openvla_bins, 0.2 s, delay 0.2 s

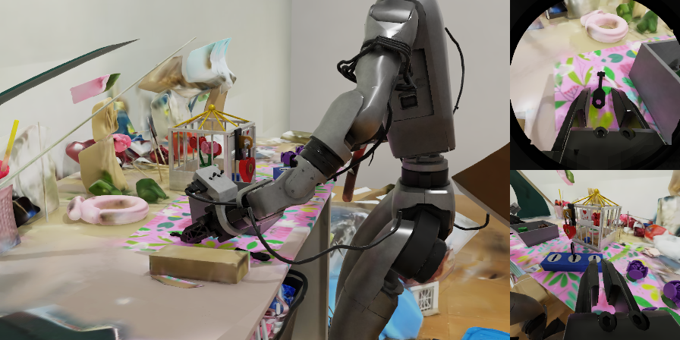R 143 -60 1432, -95 19 -24, -28 -25 93, 7. L -103 106 1050, -72 36 60, 56 -21 80, 31. Camera 368, 0 -97 -24

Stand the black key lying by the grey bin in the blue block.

128 128 129 128 128 128 21 129 127 128 127 128 128 97
